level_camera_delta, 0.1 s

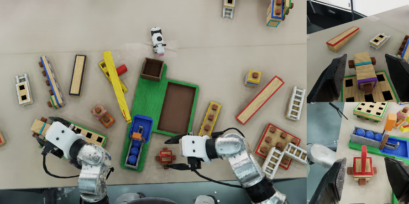R 41 858 133, -88 48 -4, -4 0 100, 54. L -272 827 197, -83 24 50, 52 1 85, 53. Camera 928, 0 95 31, 100 0 0

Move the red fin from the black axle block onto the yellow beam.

R495513499500500499501 L500500500500500500501
